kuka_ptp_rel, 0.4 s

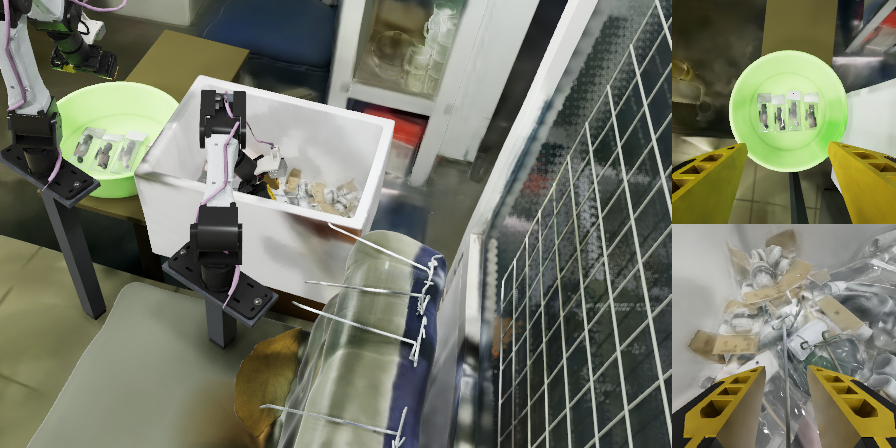R joints 38 182 130 -50 45 105, 421 -45 107, 32 -65 -69, -89 -46 2, 41. L joints 34 91 38 -10 4 7, 276 399 349, 41 20 -89, 44 -90 0, 80. Camera -490 -666 1300, 59 28 -76, 54 -83 12

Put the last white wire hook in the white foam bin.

R: PTP_REL {A1 0.04, A2 -0.42, A3 -0.71, A4 0.49, A5 -0.01, A6 0.05}
R: GRIP(54.0)
L: GRIP(80.3)
